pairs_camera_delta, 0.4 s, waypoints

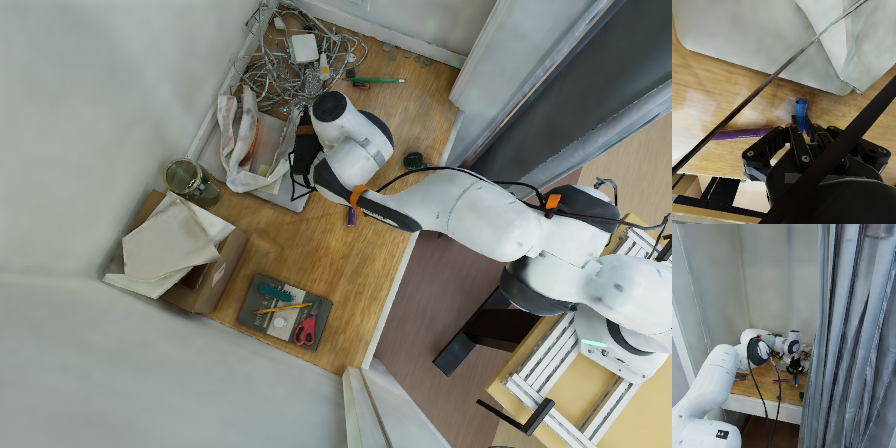R 31 -156 1141, 13 21 97, 12 -97 19, 17. Camera 1102, 0 -20 -98

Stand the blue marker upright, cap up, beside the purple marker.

position x=+2 y=-6 z=-34 rotation rx=-0.3 ry=+0.3 rz=-0.1 grip=-16
